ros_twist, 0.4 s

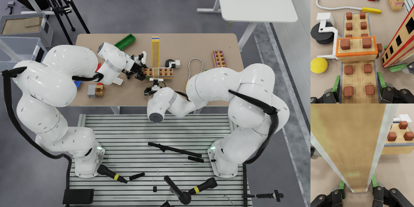R 379 2 32, 82 1 -57, 1 -100 0, 43. L 459 50 57, 0 -70 -71, -100 0 1, 65. Camera -192 -1 1043, 41 1 -91, 0 -100 -1

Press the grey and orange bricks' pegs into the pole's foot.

right_twist: {linear: {x: -0.001, y: 0.001, z: 0.001}, angular: {x: 0.00, y: 0.00, z: 0.00}}
right_gripper: {position: 0.000}
left_twist: {linear: {x: -0.009, y: 0.003, z: -0.057}, angular: {x: 0.00, y: 0.00, z: 0.00}}
left_gripper: {position: 0.024}
